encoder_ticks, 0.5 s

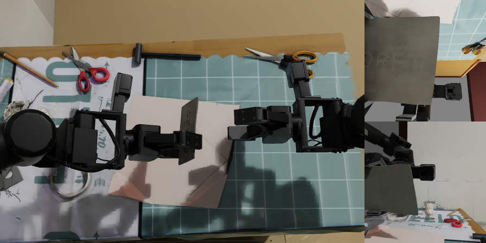R joints 91 -128 -50 -98 -140 26 50, 354 -58 160, 0 100 0, 0 0 -100, 106. L joints 103 123 71 -114 142 24 -8, 317 0 138, -1 -94 -34, -2 -34 94, 94. Camera 160 9 872, 27 2 -96, -1 -100 -2
3082,592,1482,929,451,2348,2615,106,3219,3442,2855,754,3668,2317,1953,94

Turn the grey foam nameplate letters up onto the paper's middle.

3080,592,1483,929,452,2349,2616,107,3141,3450,2838,695,3734,2303,2243,76
